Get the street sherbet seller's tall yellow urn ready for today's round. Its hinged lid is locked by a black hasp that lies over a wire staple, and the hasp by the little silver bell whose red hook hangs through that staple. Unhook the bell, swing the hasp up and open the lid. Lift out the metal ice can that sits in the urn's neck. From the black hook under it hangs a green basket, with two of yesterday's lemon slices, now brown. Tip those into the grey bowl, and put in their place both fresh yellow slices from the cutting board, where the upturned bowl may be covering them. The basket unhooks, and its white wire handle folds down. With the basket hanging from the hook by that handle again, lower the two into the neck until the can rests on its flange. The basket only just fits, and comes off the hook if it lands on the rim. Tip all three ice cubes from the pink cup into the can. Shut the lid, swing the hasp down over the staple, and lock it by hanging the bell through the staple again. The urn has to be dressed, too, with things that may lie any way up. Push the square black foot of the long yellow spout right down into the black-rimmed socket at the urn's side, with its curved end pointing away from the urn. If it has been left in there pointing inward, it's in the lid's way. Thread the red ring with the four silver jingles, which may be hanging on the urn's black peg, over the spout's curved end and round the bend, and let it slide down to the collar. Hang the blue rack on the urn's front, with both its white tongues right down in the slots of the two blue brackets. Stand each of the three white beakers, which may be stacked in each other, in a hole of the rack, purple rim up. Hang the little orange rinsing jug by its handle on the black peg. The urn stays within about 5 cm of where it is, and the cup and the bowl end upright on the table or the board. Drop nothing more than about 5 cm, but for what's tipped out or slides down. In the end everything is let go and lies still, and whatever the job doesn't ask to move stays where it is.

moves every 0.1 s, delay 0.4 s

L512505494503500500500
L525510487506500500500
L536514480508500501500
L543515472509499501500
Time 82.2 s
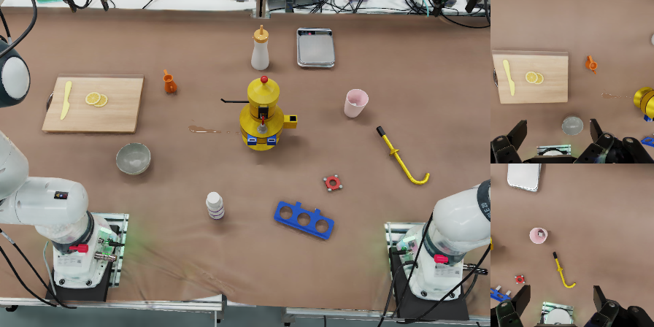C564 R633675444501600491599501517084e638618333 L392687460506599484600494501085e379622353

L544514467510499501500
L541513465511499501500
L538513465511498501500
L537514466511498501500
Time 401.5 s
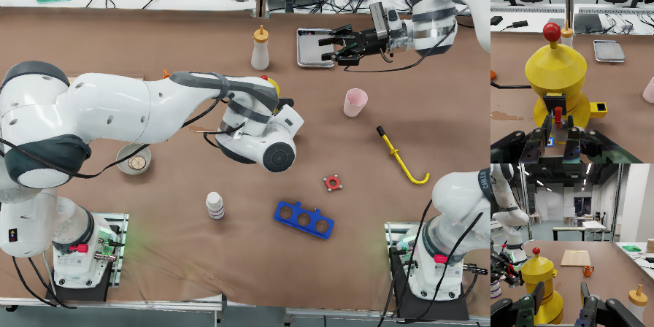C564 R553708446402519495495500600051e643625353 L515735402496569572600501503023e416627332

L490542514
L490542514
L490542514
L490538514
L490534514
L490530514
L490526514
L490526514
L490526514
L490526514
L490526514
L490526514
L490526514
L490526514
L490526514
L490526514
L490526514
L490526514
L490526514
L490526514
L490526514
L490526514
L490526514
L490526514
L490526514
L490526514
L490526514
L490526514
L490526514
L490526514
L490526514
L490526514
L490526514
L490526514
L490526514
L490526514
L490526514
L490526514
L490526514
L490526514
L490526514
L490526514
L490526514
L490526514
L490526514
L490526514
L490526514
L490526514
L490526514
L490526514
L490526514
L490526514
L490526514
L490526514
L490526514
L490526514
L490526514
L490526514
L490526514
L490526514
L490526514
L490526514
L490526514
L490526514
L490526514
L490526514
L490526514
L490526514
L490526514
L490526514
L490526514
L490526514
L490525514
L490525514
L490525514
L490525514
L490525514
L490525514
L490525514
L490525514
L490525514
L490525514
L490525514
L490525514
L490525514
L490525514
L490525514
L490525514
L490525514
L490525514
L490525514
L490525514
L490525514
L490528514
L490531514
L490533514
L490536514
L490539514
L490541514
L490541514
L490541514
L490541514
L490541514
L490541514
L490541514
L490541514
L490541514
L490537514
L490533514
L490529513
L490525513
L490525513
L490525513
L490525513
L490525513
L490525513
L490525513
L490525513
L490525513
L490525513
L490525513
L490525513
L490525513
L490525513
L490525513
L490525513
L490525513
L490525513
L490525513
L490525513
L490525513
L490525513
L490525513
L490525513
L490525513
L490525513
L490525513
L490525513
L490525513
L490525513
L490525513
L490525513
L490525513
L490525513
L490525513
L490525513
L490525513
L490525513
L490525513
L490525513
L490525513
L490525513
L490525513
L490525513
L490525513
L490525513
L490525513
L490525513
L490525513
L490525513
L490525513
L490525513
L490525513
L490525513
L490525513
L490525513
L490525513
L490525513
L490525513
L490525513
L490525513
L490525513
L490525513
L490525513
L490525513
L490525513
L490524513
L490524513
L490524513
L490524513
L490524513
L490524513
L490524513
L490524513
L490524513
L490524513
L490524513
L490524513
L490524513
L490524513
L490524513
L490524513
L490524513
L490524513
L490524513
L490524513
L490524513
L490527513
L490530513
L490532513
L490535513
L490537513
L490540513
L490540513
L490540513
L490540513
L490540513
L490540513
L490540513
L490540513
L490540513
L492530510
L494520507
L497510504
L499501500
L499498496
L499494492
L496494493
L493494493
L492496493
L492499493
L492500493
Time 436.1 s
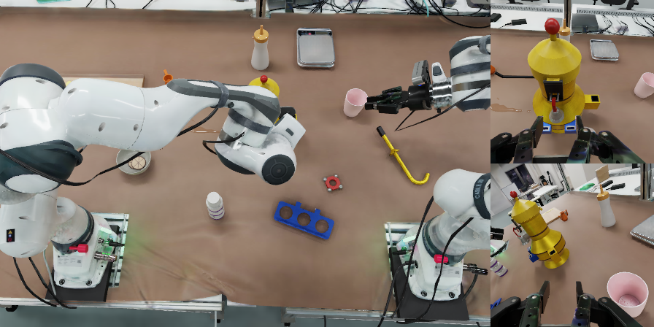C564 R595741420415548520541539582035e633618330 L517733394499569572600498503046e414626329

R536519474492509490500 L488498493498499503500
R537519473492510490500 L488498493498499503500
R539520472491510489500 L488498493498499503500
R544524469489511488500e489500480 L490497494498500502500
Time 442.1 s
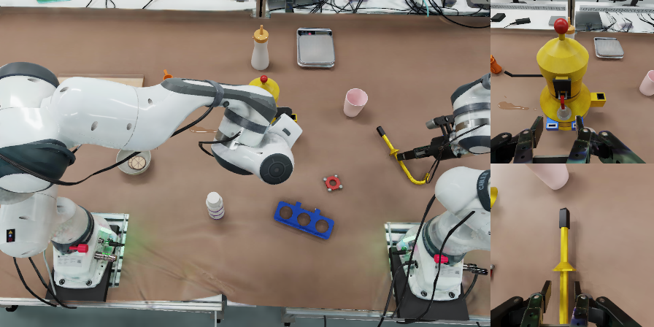C564 R631780394445581520580545540033e644620339 L513732393497570571600501504046e412625329

R493505508
R493505508
R493505508
R493505508
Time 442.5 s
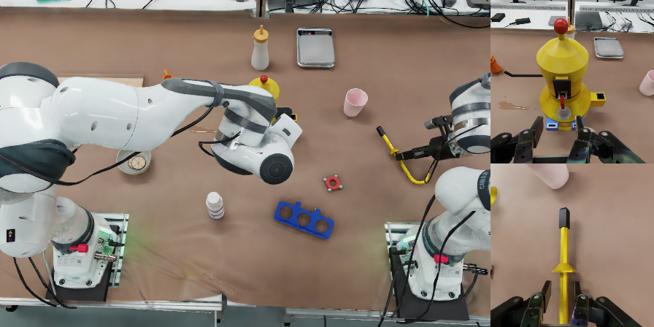C564 R630781395445581520580545541033e645620340 L513732393497570571600501504046e412625329

R493505508
R494505506
R496504504
R498502502
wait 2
R502498501
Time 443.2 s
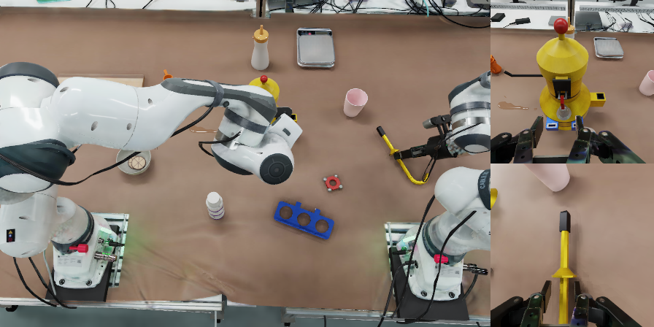C564 R629782396444580521579545541033e646621342 L513732393497570571600501504046e412625329

R502498500
R502498500
R502498500
R502498500
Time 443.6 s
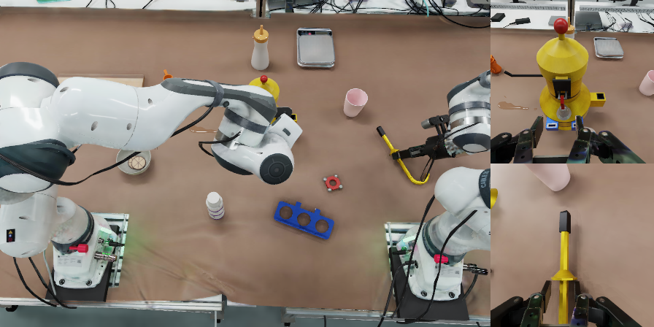C564 R628782397443580520579545541033e647621343 L513732393497570571600501504046e412625329

R502498500
R502498500
R502498500
R502498500
R502498500
R501498500
R501498500
R501498500
R501498500500501500493
R501498500500501500493
R501498500500501500490
R501498499
R501497499500500500494
R501497499
R501497499500500500494
R501497499
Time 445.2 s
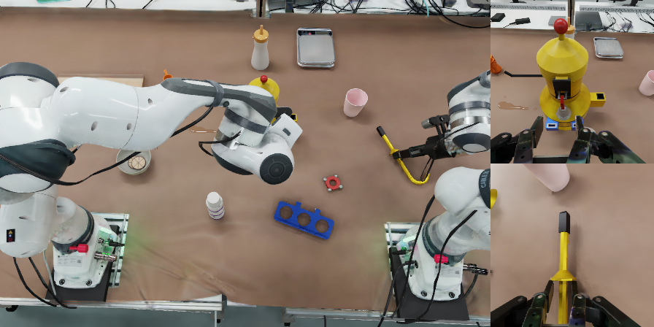C564 R628782397443580521579545541025e647621343 L513732393497570571600501504046e412625329

R501497499500500500494
R501497499
R501497499500500500484
R501497499500500500486
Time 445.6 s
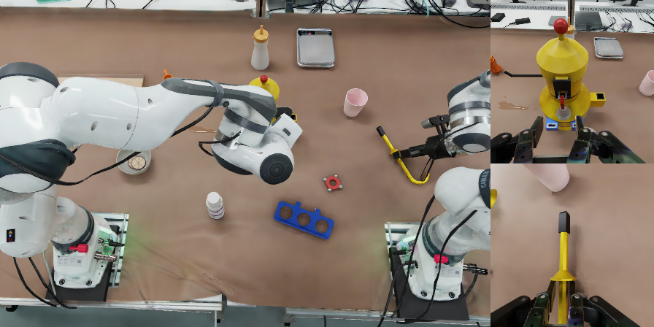C564 R628782397443580521579545541019e647621343 L513732393497570571600501504046e412625329

R501497499500500500486
R500498499500500500488
R500498498500500500488
R499499497500500501488
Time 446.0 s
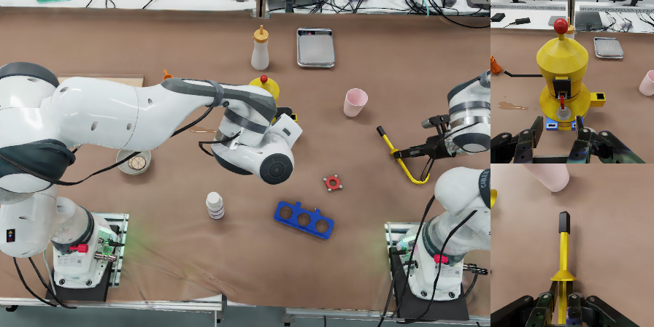C564 R628782397444580521579545541014e647621343 L513732393497570571600501504046e412625329

R498499497
R498499497
R498499496
R498499496
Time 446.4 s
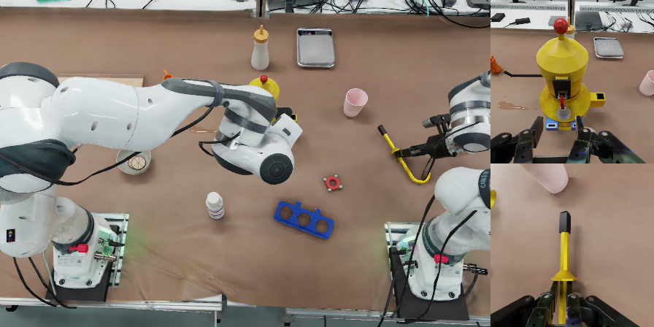C564 R629782397444580522579545541013e647621343 L513732393497570571600501504046e412625329

R498499496
R497499496
R497499496
R498499497
R499499498
R499499498
R499499498
R499499498
R499499498
R499499498
R500500498
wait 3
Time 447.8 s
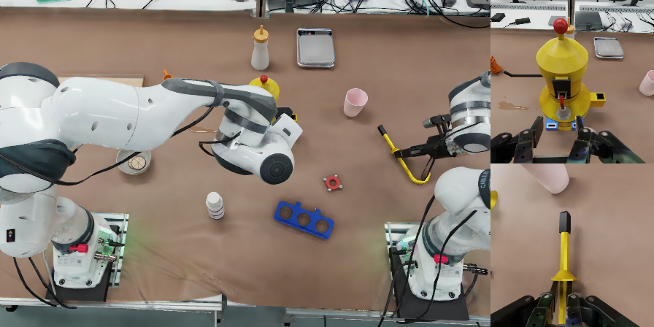C564 R629782397443580521579545541013e647621342 L513732393497570571600501504046e412625329

R500486500
R500472500
R490461502494501498490
R481455504489502494490
R468457506483503491490
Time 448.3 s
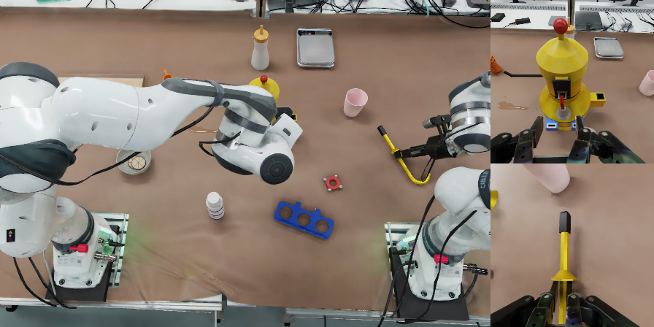C564 R628781397443579521579545541013e646621341 L513732393497570571600501504046e412625329

R456462508479502489490
R450466509477502488490
R449468515477503489490
R448468520478504491490
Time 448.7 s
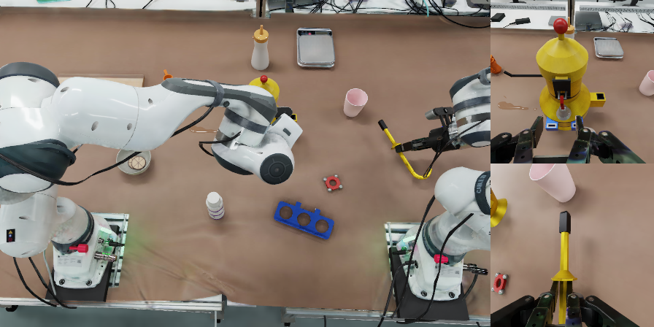C564 R626772398442580517579550536013e637618333 L513732393497570571600501504046e412625329

R447468524478505493490
R445468525478505494490
R443468527477504495490
R440469528477504497490
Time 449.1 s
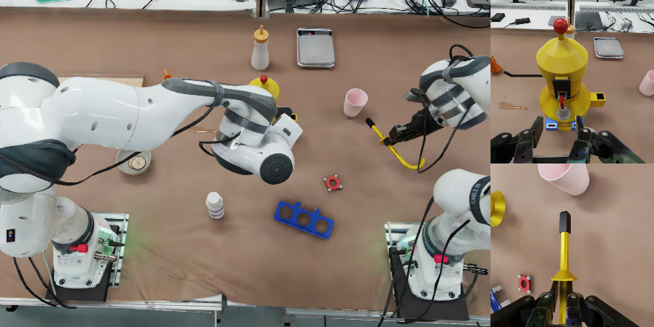C564 R613762398452588496585547522013e624618321 L513732393497570571600501504046e412625329

R437470531476505499490
R435470533475505501490
R434470535474506502490
R432469536474506503490
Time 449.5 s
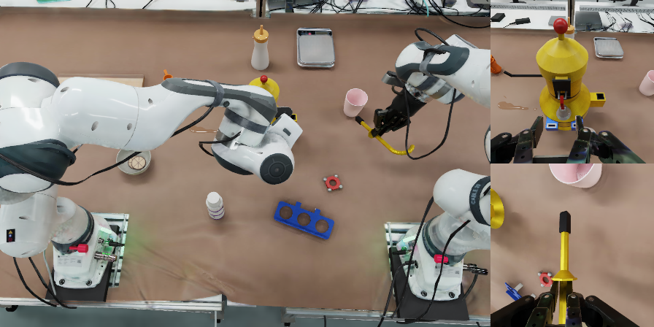C564 R600752400463590477592540506013e622618322 L513732393497570571600501504046e412625329

R430469535474506503490e550535601
R428470534474506502490e538543600
R429472533473506501490
R431474532473506499490
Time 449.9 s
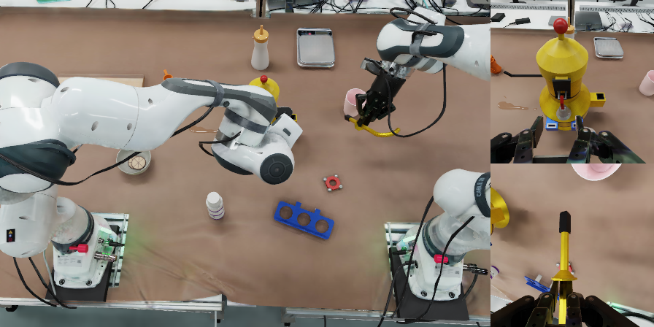C564 R588743404469585458595530492013e630619335 L513732393497570571600501504046e412625329

R433475532473506499490
R434477533473506499490
R435478534473506498490
R438482533474506498490
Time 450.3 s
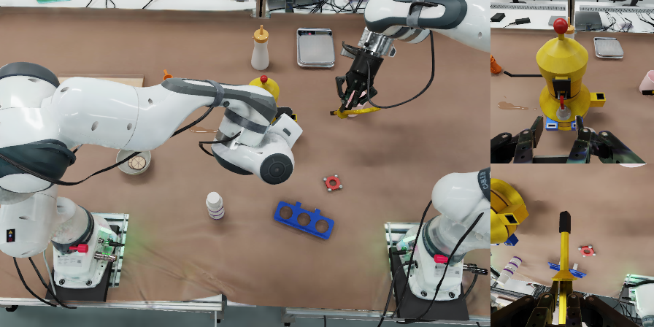C564 R572732408469574440595523480013e640626355 L513732393497570571600501504046e412625329

R443486531476506499490
R449491529479506500490
R460497524484506502490
R464506522486506503490
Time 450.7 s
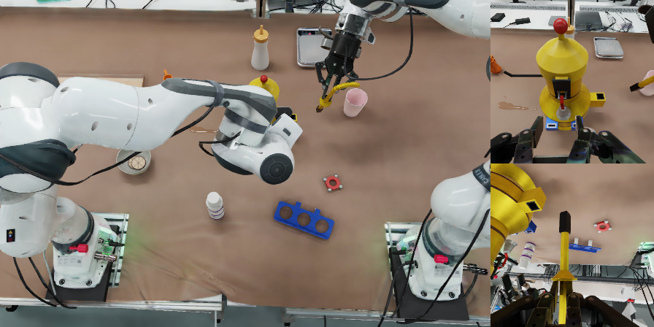C564 R557721413470559425595511471013e639639373 L513732393497570571600501504046e412625329

R468512519488506503490
R469514517488506503490
R472517515490505504490
R476518513492505505490
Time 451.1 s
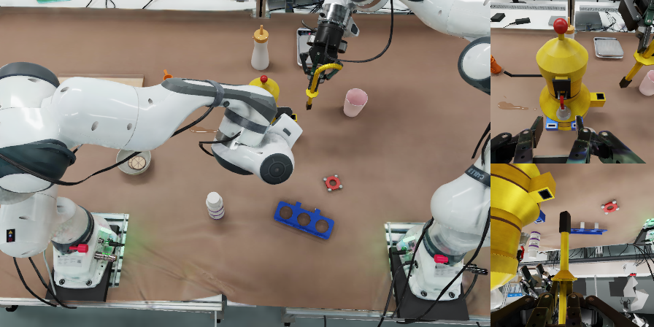C564 R547717417472548417595501468013e634652385 L513732393497570571600501504046e412625329

R479519512494505505490
R482519511495505504490
R483519511495505504490
R482520511496504504490
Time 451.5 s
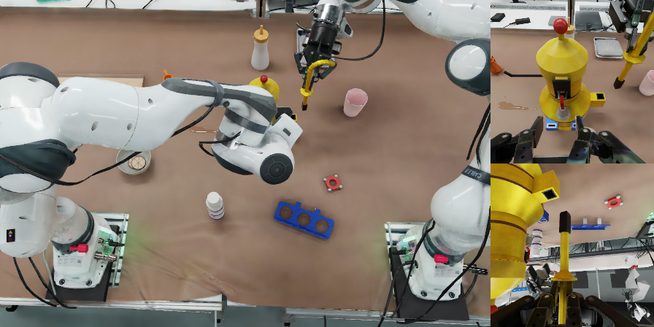C564 R544718419471543414594497467013e632658388 L513732393497570571600501504046e412625329

R482518510496504505490
R481517510496504505490
R482515510497504505490
R482514511497504505490
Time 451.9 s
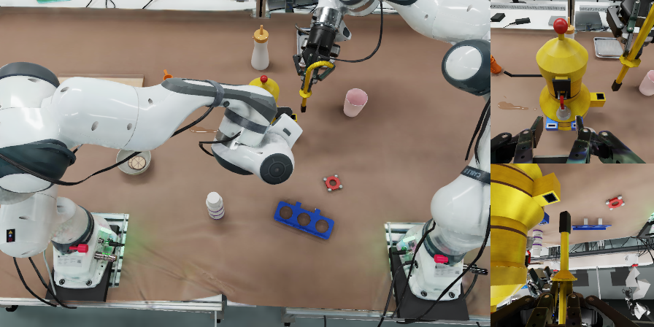C564 R543721419471542414594497466013e631661390 L513732393497570571600501504046e412625329

R482514511497504505490
R482514511497504505490
R483514510497504505490
R483514510497504505490
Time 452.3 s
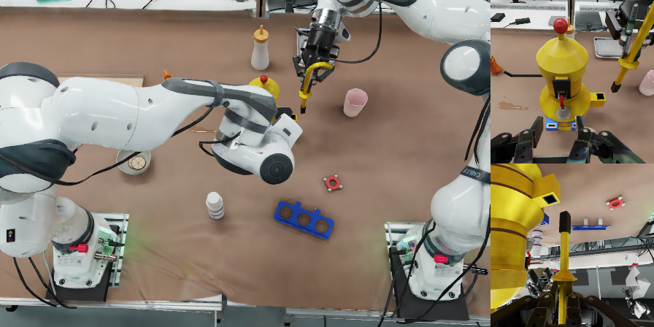C564 R543722419471541414594497466013e631662390 L513732393497570571600501504046e412625329

R483514510497504505490
R483514510497504505490
R483514510497504505490
R484514509497504504490
R487512506496503504490
R492509503497502503490
R495506501497502502490
R496504500
R497503500
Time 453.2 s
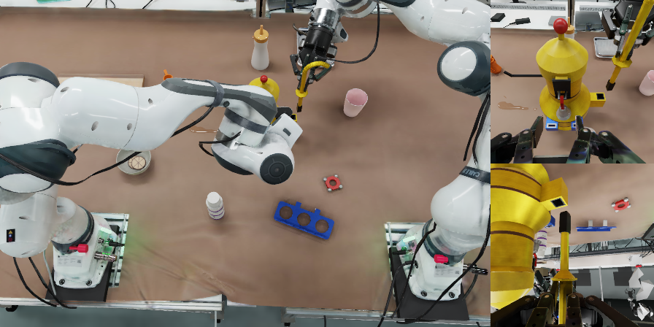C564 R541723421468540414593498465013e630664391 L513732393497570571600501504046e412625329

R497503500
R497503499
R497503499
R497503499
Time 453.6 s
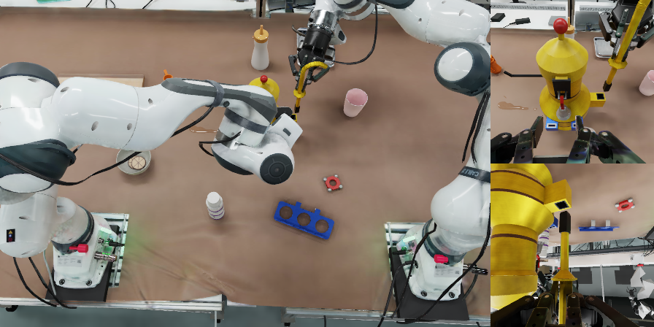C564 R540724422467539414593499464013e630666392 L513732393497570571600501504046e412625329

R497504499
R497504499
R497504499
R497504499
R497504499
R498503499
R499502499
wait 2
R501498499
R501498499
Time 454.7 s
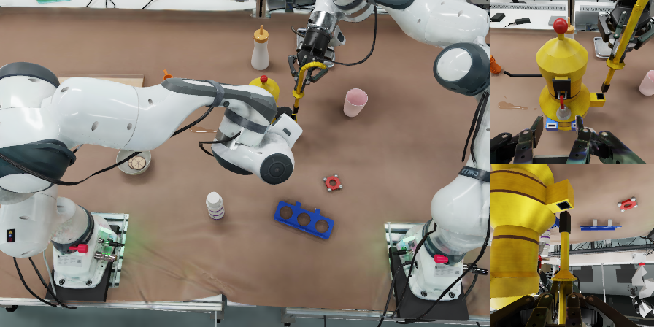C564 R539725422466537414593500463013e630667392 L513732393497570571600501504046e412625329

R500501499
R499504498499501500490
R499506498
R499508497498502501490
R499510496497502501490
R500510496497502501490
R502508496
R503505496
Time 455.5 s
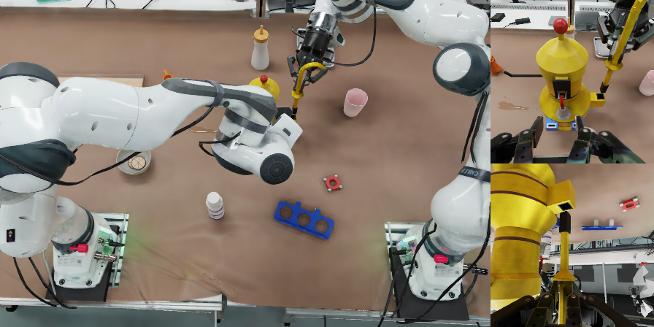C564 R538726422465537414592500462013e630667393 L513732393497570571600501504046e412625329

R504502497
R504500497
R504500497
R504500497
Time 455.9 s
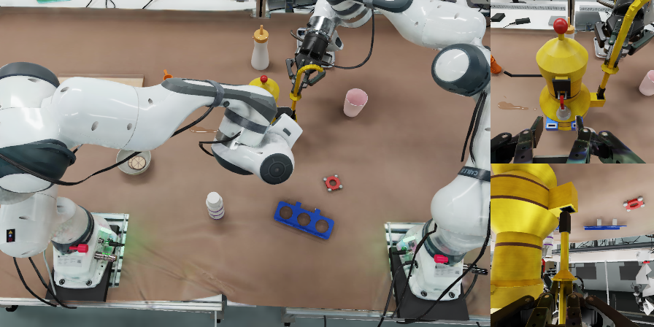C564 R537729422463534414592499460013e630669393 L513732393497570571600501504046e412625329

R504500497
R504500497
R504500497
R503499498
R502498498
R501497498
R500497498
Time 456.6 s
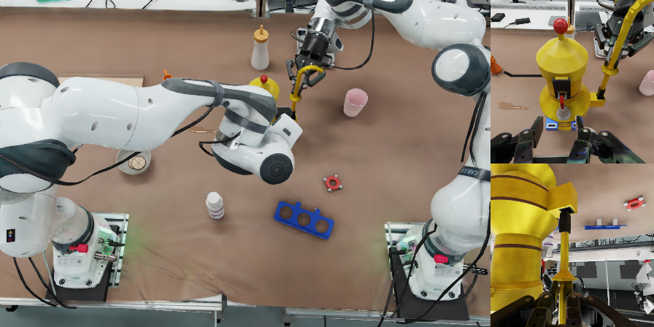C564 R537729422462533414592499460013e630669393 L513732393497570571600501504046e412625329

R500497498
R501497498
R501497498
R501497498
R501497499
R501497499
R501497499
R501497499
R501497499
R501497498
R501498499
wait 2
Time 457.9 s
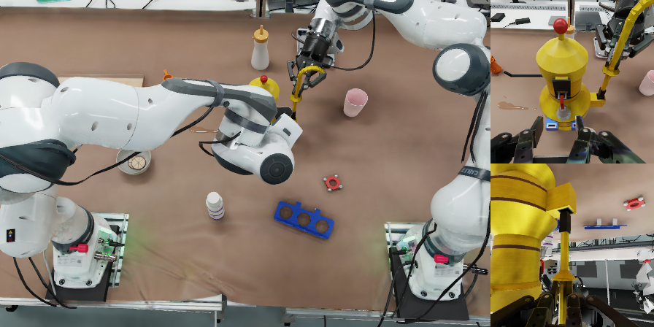C564 R538729422462533414592500460013e631669393 L513732393497570571600501504046e412625329

hold
hold
hold
hold
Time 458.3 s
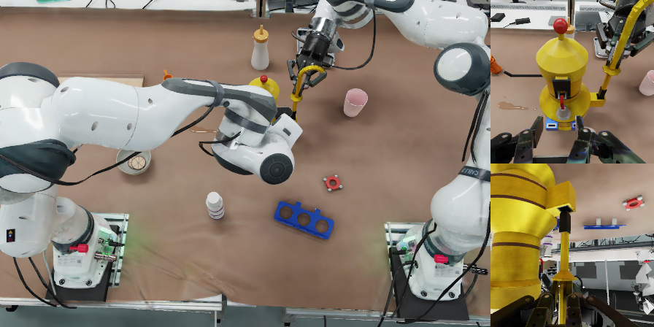C564 R538729421463534414592500460013e631668393 L513732393497570571600501504046e412625329

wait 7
R500504500
R500507500
R500511500
R500515500
R501521501
R501525501
R501528502
R501529501
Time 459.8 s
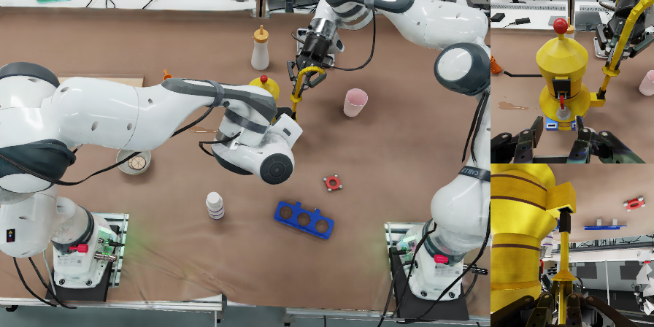C564 R538730421462534414592500460013e631668393 L513732393497570571600501504046e412625329

R500527501
R500520501
R500518501
R500517501
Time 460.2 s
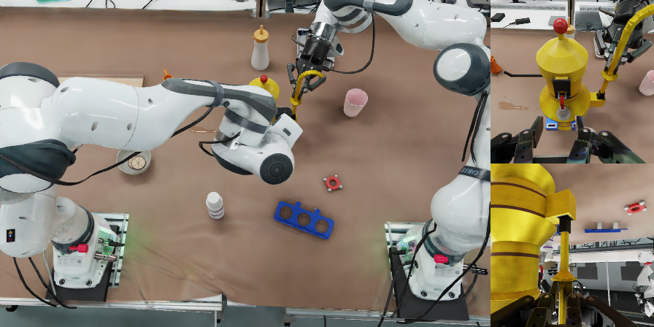C564 R538734421462534414591500459013e631669393 L513732393497570571600501504046e412625329

R500518501
R499520501
R499519501
R499517501
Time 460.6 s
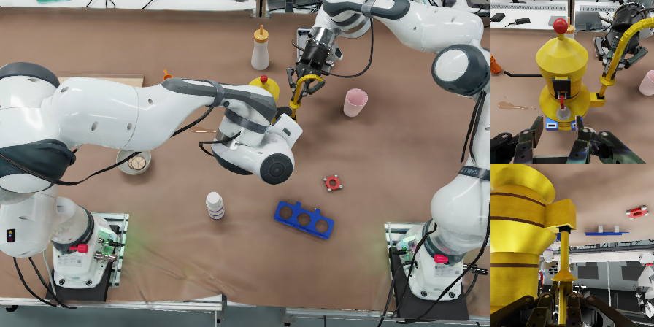C564 R538737421461533414591500459013e631671394 L513732393497570571600501504046e412625329

R499515501
R499515501
R499515501
R499515501
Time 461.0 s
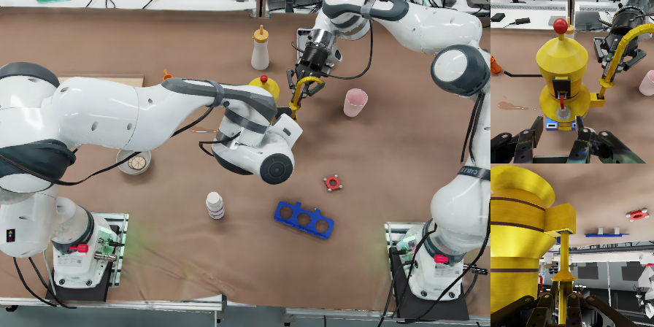C564 R538739421461533414591501459013e631672394 L513732393497570571600501504046e412625329

R499515501
R499515501
R499515501
R500507501
R500500501
R500500501501498499525
R500500501501498499525
R500500501501498499525
R500500502501498499517
R500500502501498499505
R501500502
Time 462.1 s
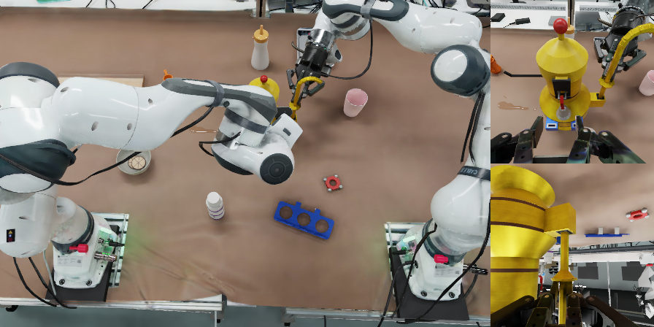C564 R538739421461533414591501459017e631672394 L513732393497570571600501504046e412625329

R502500502
R502500502
R502501502
R502501502
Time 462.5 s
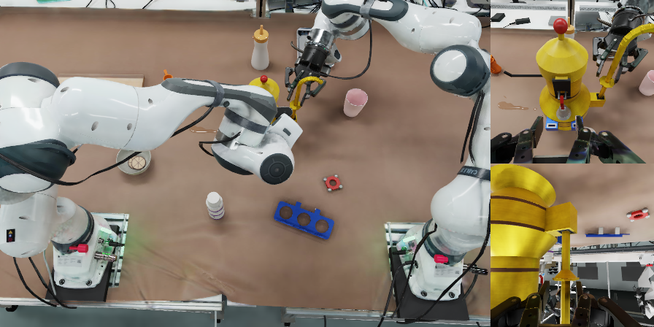C564 R537739421461533414591501459038e631672394 L513732393497570571600501504046e412625329

R502501502
R502501502
R508496515
R514491528
R515489534
R524498526501506497500
R531508513501510495500
R539514501502512494500
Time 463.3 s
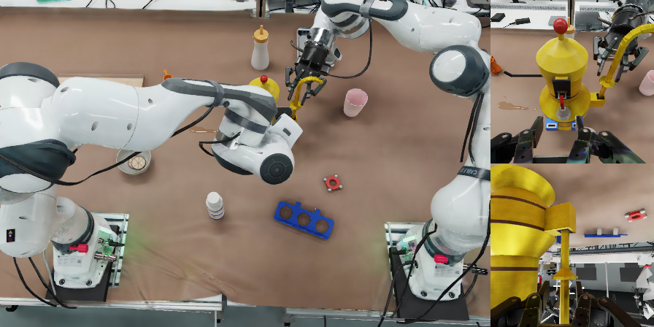C564 R539738422463534414592501461038e631672394 L513732393497570571600501504046e412625329

R546514490503514493500
R550513481505514493500
R551511474506514492500
R538507474504511494500
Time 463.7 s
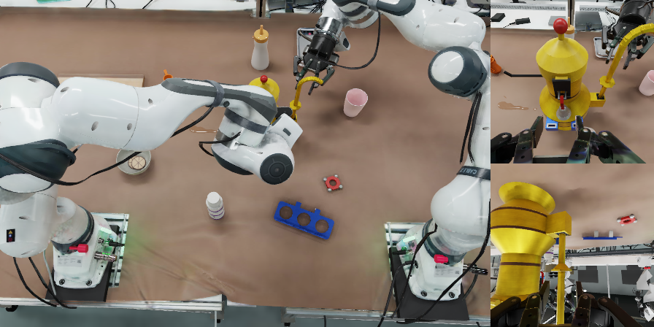C564 R545737430460536416590501457038e633673395 L513732393497570571600501504046e412625329

R537507472504512494500
R537510473504513494500e513443460
R541513474505515494500e511444456
R534510478504513495500
